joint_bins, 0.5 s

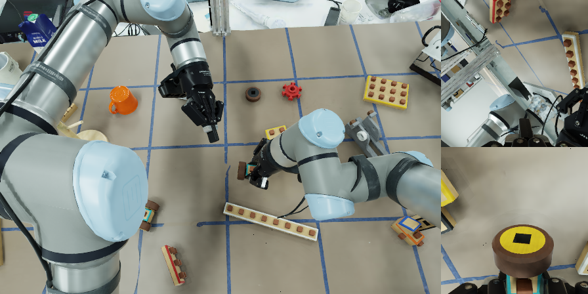R joints 98 -77 127 -150 -68 -249, 441 -70 59, 7 38 -92, -98 19 0, 32. L joints -102 -139 -48 -149 64 -59, 469 21 225, -90 -26 -35, 44 -57 -70, 0. Camera 177 -20 802, 42 4 -91, -2 -100 -5

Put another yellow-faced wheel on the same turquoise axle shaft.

127 130 125 135 127 113 2 128 128 128 128 128 128 1
